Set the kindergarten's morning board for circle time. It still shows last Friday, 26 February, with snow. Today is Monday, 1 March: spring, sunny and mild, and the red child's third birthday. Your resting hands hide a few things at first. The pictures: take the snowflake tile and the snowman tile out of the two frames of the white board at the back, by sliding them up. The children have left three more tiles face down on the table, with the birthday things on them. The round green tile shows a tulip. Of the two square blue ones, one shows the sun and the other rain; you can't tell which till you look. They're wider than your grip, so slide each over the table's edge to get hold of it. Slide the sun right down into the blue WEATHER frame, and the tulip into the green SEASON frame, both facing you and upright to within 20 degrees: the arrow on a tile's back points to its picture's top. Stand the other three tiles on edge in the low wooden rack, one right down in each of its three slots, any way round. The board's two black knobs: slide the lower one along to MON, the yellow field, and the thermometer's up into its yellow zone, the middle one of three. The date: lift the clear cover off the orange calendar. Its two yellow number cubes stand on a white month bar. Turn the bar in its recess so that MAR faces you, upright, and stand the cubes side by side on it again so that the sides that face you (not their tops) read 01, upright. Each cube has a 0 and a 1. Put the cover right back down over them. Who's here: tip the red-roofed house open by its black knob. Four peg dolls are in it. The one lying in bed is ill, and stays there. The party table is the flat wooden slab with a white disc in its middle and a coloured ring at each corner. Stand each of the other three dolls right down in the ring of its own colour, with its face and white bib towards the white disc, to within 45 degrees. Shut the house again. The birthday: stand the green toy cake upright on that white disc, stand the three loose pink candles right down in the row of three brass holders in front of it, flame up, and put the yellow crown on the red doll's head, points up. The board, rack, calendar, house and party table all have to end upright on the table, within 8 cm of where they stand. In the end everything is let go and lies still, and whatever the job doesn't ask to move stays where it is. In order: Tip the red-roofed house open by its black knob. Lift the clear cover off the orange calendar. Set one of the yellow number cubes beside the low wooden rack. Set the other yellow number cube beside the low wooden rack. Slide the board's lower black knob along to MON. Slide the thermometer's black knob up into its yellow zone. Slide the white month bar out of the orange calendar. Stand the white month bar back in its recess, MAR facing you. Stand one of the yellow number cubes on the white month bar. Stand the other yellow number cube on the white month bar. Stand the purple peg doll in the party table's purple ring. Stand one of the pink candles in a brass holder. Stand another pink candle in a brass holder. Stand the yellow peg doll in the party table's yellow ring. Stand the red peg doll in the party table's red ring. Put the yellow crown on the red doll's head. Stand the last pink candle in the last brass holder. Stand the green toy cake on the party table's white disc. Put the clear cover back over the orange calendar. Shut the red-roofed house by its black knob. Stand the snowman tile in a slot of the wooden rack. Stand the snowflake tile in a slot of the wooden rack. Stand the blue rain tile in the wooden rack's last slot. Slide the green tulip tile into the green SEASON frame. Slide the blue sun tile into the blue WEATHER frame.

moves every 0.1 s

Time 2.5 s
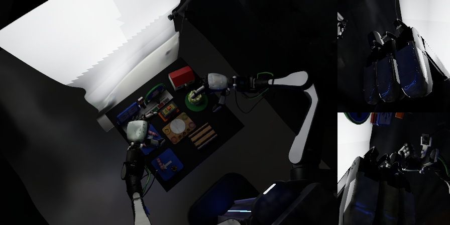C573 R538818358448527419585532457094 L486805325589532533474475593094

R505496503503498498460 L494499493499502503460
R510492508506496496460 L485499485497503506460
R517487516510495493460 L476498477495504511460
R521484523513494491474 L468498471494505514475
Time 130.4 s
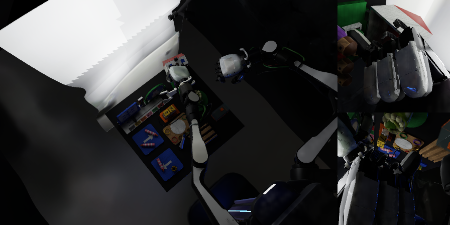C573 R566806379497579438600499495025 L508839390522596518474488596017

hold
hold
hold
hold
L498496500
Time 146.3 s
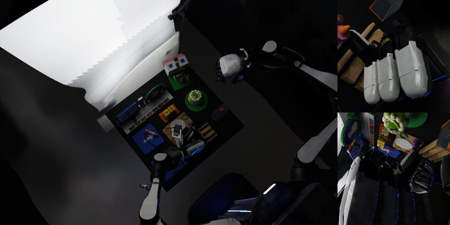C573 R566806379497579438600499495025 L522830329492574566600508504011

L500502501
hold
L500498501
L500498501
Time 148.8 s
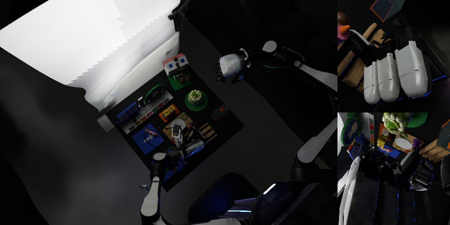C573 R566806379497579438600499495025 L522832330494574567600505503011

L499495500
L499496500
L500497500
L500498500
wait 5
L500502499500498500493
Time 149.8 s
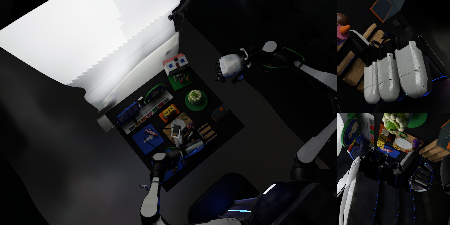C573 R566806379497579438600499495025 L522831330493574567600505504011

L500505497498497500493
L502507498
L503508499
L503505500
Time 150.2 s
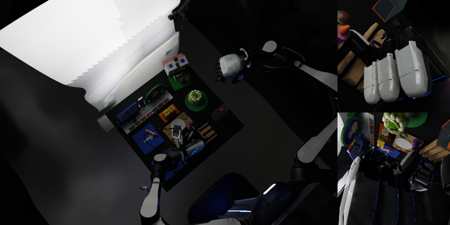C573 R566806379497579438600499495025 L522832330492574566600506506011

L502507500
L502509500
L502509499
L500500500500500500493
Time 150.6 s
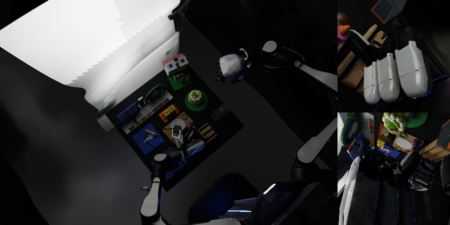C573 R566806379497579438600499495025 L522832330492573568600505506011

hold
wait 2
L499499500
L498496500
L498496500
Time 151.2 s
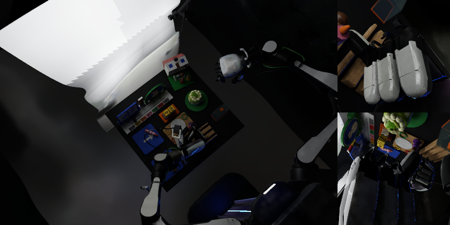C573 R566806379497579438600499495025 L523832330492574567600505506011

L498498500
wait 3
L501499499
L501499498
L503501497499500500493
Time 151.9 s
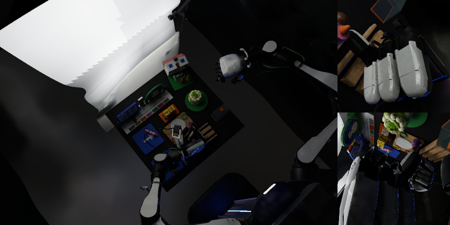C573 R566806379497579438600499495025 L523831330492574567600505506011

L505504498
L506505498499500499493
L503506498
L501506499
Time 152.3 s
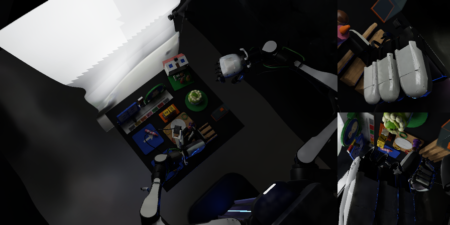C573 R566806379497579438600499495025 L523832330492574567600505507011

L501508499
L501511499
L501511499
L500509499
